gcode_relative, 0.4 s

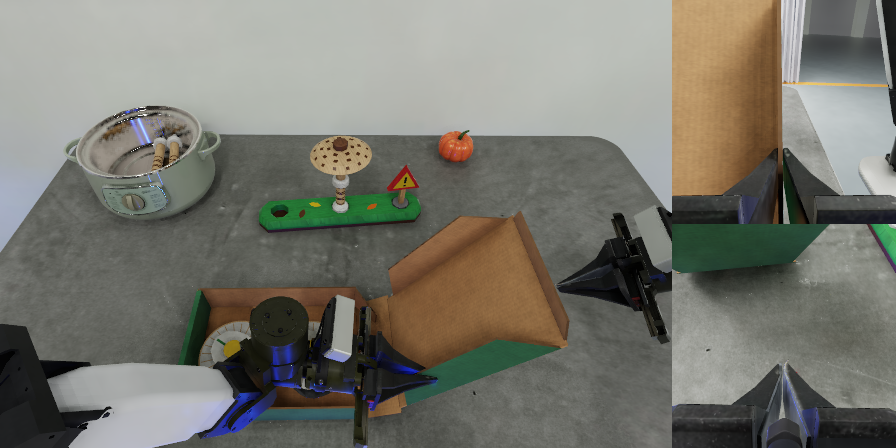R 336 -340 168, 15 71 -69, 98 -18 3, 0. L 230 -143 138, -9 -99 -7, -99 9 6, 2. Camera 73 -34 605, 65 0 -76, 0 -100 0

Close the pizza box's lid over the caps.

T1 G91 G1 X-11.9 Y-74.2 Z-53.7 A-7.7 B3.4 C7.0 S0.0
T2 G91 G1 X0.8 Y-31.5 Z-16.1 A16.6 B0.3 C0.2 S0.0
